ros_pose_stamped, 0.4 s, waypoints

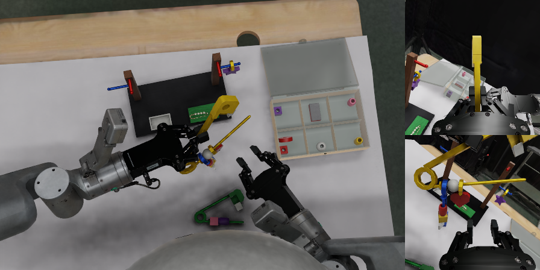R 280 -91 138, 85 48 -21, 52 -75 42, 27. L 317 -1 221, 32 -95 -3, -87 -31 39, 8. Camera 133 11 1190, 19 -2 -98, -8 -100 0
right_pose: {position: {x: 0.2796, y: -0.0905, z: 0.1375}, orientation: {x: -0.691, y: -0.354, z: -0.630, w: 0.022}}
right_gripper: {position: 0.0274}
left_pose: {position: {x: 0.3174, y: -0.0012, z: 0.2214}, orientation: {x: 0.656, y: -0.293, z: 0.474, w: 0.509}}
left_gripper: {position: 0.0080}

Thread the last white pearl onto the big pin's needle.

right_pose: {position: {x: 0.2854, y: -0.1222, z: 0.1286}, orientation: {x: -0.790, y: -0.324, z: -0.521, w: 0.017}}
right_gripper: {position: 0.0273}
left_pose: {position: {x: 0.3176, y: -0.0011, z: 0.2213}, orientation: {x: 0.655, y: -0.293, z: 0.475, w: 0.510}}
left_gripper: {position: 0.0000}
